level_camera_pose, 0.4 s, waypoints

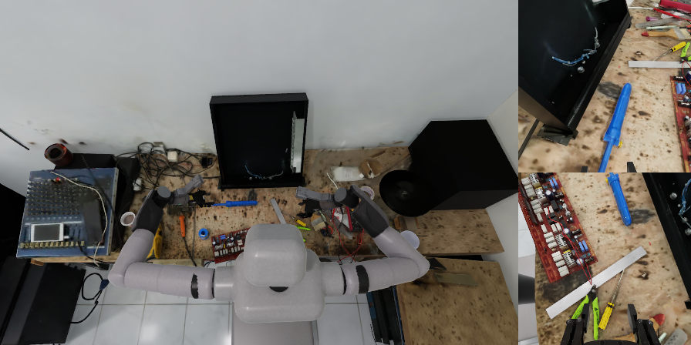R 173 1154 456, -56 82 14, 24 0 97, 46. L -264 1217 540, 63 72 29, 42 0 -91, 49. Camera 1345, -1 87 49, 100 2 0
R543788364444582514524500597046 L434804385563572529542500409049

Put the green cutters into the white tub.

R543789364444582514524500597046 L433804384563572530543500410050
